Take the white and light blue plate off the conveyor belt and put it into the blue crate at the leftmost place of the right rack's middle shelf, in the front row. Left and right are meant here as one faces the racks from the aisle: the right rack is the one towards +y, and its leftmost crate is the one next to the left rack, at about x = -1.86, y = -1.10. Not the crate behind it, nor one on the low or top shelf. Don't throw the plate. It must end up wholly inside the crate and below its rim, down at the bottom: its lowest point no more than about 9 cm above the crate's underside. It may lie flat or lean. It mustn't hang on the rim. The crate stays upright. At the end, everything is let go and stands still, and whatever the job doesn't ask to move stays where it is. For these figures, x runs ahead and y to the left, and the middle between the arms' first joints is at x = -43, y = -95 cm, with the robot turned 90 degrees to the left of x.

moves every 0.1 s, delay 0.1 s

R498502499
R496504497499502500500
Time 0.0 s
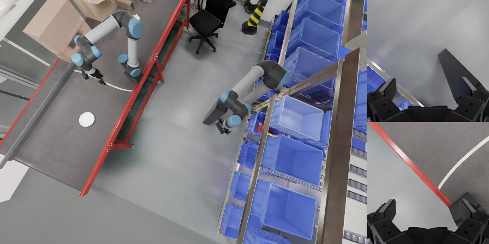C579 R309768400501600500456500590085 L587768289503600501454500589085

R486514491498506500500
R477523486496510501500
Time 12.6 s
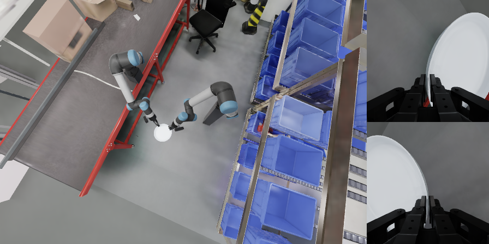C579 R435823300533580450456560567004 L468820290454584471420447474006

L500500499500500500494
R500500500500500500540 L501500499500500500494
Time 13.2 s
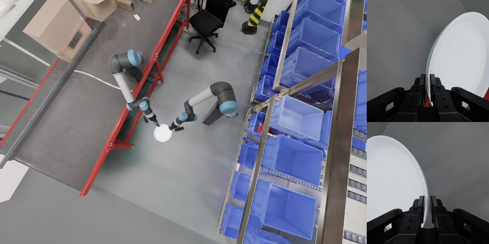C579 R435823300533580450456560567025 L468820290454584471420447474006

R489474516500500500540 L501500499
R484461524500500500540 L509498496500497500494
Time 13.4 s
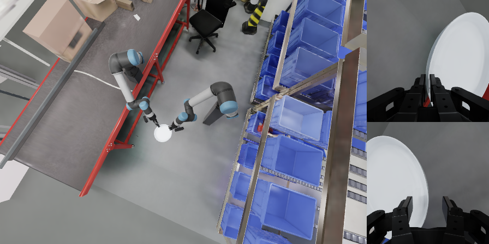C579 R434821301533580450456560567044 L468820290454584471420447474006

R480452530500500500540 L517497493501495501494
R478449532500500500537 L537492484503490503494
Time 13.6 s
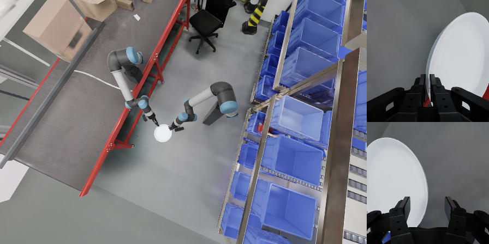C579 R432816304533580450456560567058 L469821289454584470420447473006

R478448532500500500527 L555488476505485504494
R481457527500500500512 L577483467506481505494
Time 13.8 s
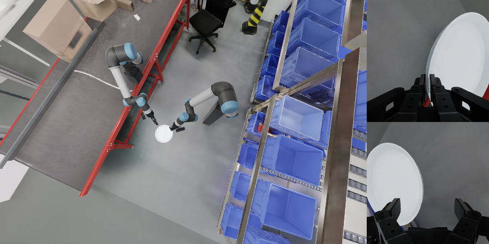C579 R430810308533580449456560567083 L473820287455584469422446469006

R485465522 L593479460507478506494
R489476515 L605476455506478505494
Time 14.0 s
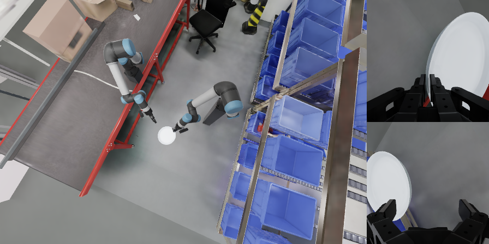C579 R428805311533580449456560567084 L483818282456584468426446461006

R493485510 L612474452505479505494
R496491506 L616472450503481504494
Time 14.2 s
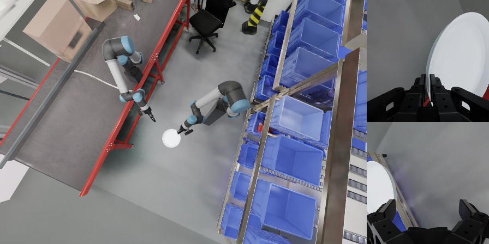C579 R427802313533580449456560567085 L496815276457584466431445453006

R497495503 L618471450502483503494
R498497502 L619470450501484502494
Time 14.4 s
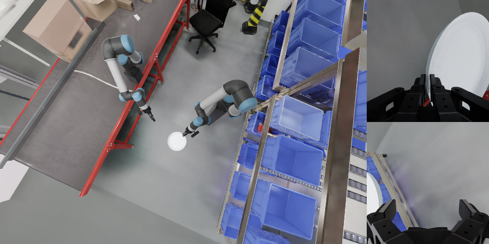C579 R426802314533580449456560567085 L510812270459583464436445447006

R498498501 L620469450500485501494
L620468451500485501494
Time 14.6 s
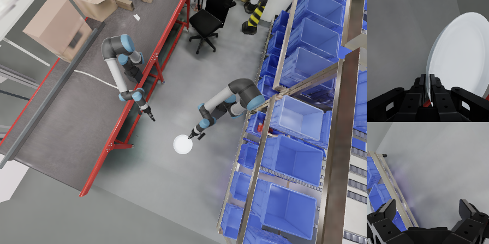C579 R426801314533580449456560567085 L524808263460583461440445442006

L620467451500485500494
L620467452500483500494
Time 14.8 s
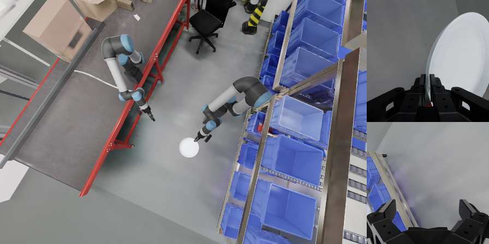C579 R426801314533580449456560567085 L538804257463583459444444439006

L620466453500482500494
L621466456500479500494
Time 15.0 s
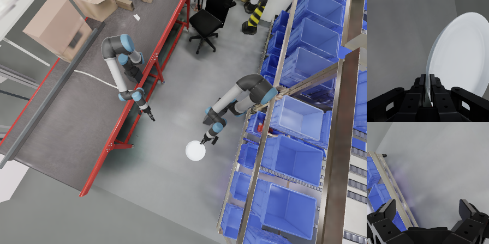C579 R426801314533580450456560567085 L553800251466583456448444435006

L622465459500477501494
L623464464500474501494
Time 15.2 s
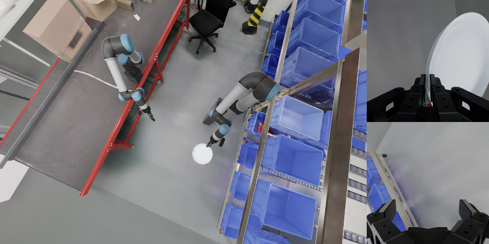C579 R426801314533580450456560567085 L567796245470583453454445431006

L624464469499473501494
L625464476499471500494
